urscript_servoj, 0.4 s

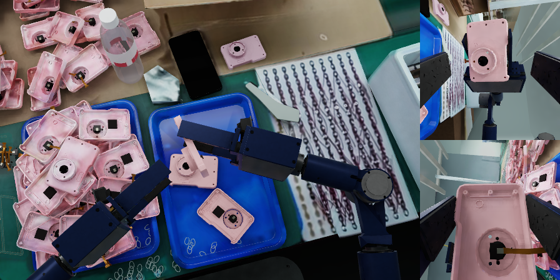R joints -100 106 97 -108 71 71 2, 448 -21 208, 51 86 -3, 5 -7 -100, 67. L joints -70 -108 113 -132 -44 61 -27, 392 42 215, 50 -86 -4, -6 -8 99, 86. Camera 239 -6 868, 28 -7 -96, -25 -97 -1
servoj([-1.7450, 1.8570, 1.6854, -1.8782, 1.2423, 1.2392, 0.0312]) # right
rq_move(57) # right
servoj([-1.2183, -1.8782, 1.9700, -2.3063, -0.7728, 1.0578, -0.4765]) # left
rq_move(0) # left

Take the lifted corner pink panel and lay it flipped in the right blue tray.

servoj([-1.7891, 1.8961, 1.6887, -1.8996, 1.2584, 1.2200, 0.0624]) # right
rq_move(89) # right
servoj([-1.1329, -1.9448, 2.0024, -2.2994, -0.7533, 1.0031, -0.4734]) # left
